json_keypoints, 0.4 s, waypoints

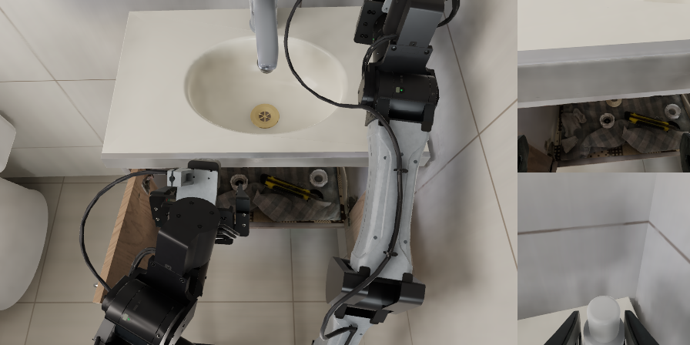R 578 -189 557, 96 -12 -23, -12 -99 -1, 28. L 276 86 429, 86 0 -52, 0 -100 1, 98. Camera 66 -14 981, 41 3 -91, 8 -100 0
{"right": {"points": [461.7, -174.8, 585.4, 580.4, -164.9, 557.4, 574.6, -212.7, 557.1]}, "left": {"points": [173.1, 85.9, 491.3, 275.9, 26.6, 429.6, 275.6, 144.8, 428.7]}}

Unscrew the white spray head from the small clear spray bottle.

{"right": {"points": [462.1, -175.8, 584.6, 580.5, -167.3, 555.9, 575.0, -212.6, 555.7]}, "left": {"points": [173.1, 86.0, 491.4, 275.9, 26.6, 429.7, 275.6, 144.8, 428.8]}}
